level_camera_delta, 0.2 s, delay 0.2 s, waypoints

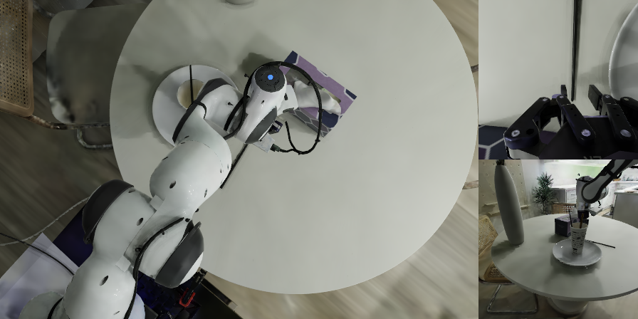R 54 1276 305, -5 100 -8, -86 0 51, 40. Camera 1321, 0 99 16, 100 0 0

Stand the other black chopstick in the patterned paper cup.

R498514496502501499501
